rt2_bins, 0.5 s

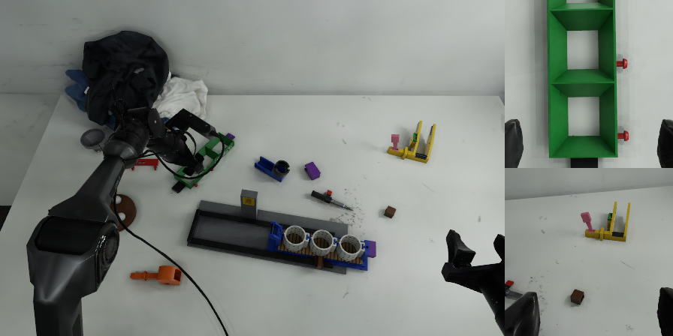R 235 -324 262, 90 -12 -41, -12 -99 1, 63. L 526 181 83, 31 -23 -92, -62 -79 -1, 76. Camera 18 25 774, 57 0 -82, 0 -100 0

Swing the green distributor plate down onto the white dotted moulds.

0 128 128 128 128 128 128 91 129 129 121 127 128 130 62
